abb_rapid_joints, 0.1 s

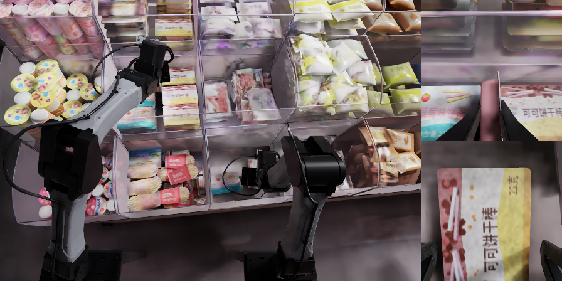R joints 3 132 36 26 5 5, 310 -278 26, 34 -6 -94, -6 -100 5, 98. L joints -20 133 110 -20 -19 -19, 603 120 307, 77 8 -63, 12 -99 2, 17. Camera 58 -25 971, 39 -6 -92, 0 -100 7
T_ROB_R: MoveAbsJ [2.7,132.2,35.8,25.8,4.7,4.6], vmax, fine, tool0;
T_ROB_R: g_MoveTo 97.7;
T_ROB_L: MoveAbsJ [-20.1,132.8,110.3,-19.7,-19.4,-18.7], vmax, fine, tool0;
T_ROB_L: g_MoveTo 17.2;

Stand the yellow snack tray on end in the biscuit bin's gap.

T_ROB_R: MoveAbsJ [2.6,133.4,35.7,26.9,4.4,3.9], vmax, fine, tool0;
T_ROB_R: g_MoveTo 97.4;
T_ROB_L: MoveAbsJ [-20.0,134.5,108.9,-18.0,-19.8,-18.4], vmax, fine, tool0;
T_ROB_L: g_MoveTo 9.6;
